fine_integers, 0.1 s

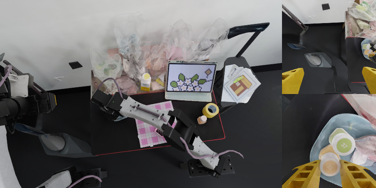R 294 124 56, 20 19 -96, 70 -71 0, 28. L 276 361 313, 47 2 -88, 2 -100 -1, 94. Camera 29 0 882, 39 -2 -92, -9 -100 -1
29423,12398,5624,-27855,-11464,-3893,2777,27614,36100,31329,-30289,-327,-7641,9396

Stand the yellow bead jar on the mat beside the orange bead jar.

29461,12489,6631,-27753,-11416,-4086,1678,27623,36101,31354,-30283,-320,-7658,9400
